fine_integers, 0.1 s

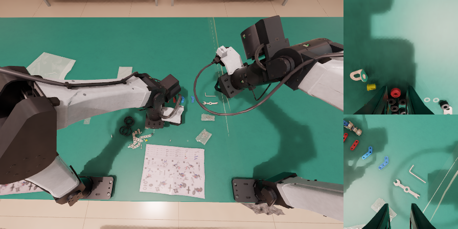R 331 -161 160, 39 28 -88, 58 -82 0, 22. L 247 68 13, -1 2 -100, -100 1 1, 20. Camera 52 -3 556, 39 2 -92, 2 -100 -1
33078,-16130,15952,-27708,-8752,-7009,2177,24734,6763,1322,-22048,22294,313,2049

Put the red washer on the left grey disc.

33067,-16121,15942,-27708,-8755,-6998,2256,24860,6663,1122,-22161,22189,399,1996
